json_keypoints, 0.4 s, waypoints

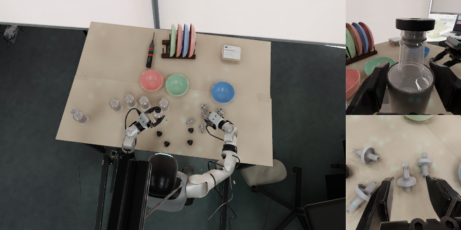R 383 -175 54, 49 65 -58, 85 -50 16, 42. L 329 75 187, 72 -70 -1, -70 -72 1, 53. Camera -32 -43 1367, 29 4 -96, 15 -99 0
{"right": {"points": [324.3, -253.2, 123.7, 356.4, -159.3, 49.4, 409.4, -190.3, 59.1]}, "left": {"points": [243.1, 159.1, 187.7, 303.4, 49.2, 187.1, 354.4, 101.4, 186.4]}}

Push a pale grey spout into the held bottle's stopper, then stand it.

{"right": {"points": [334.6, -238.0, 97.2, 365.8, -149.1, 16.6, 417.9, -182.6, 23.9]}, "left": {"points": [243.1, 159.2, 187.9, 307.2, 53.1, 187.2, 350.7, 97.6, 186.6]}}
